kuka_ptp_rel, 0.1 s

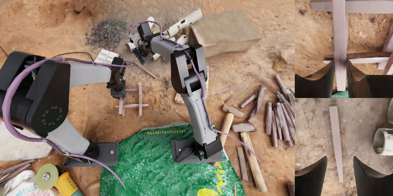R joints 23 149 123 -32 -6 -19, 542 2 100, 44 30 -84, 68 -73 9, 46. L joints -19 111 57 -29 -3 -18, 287 141 79, 14 1 -99, 0 -100 -1, 19. Camera 51 -1 676, 36 -2 -93, -3 -100 1

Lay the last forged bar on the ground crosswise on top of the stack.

R: GRIP(46.1)
L: GRIP(0.0)
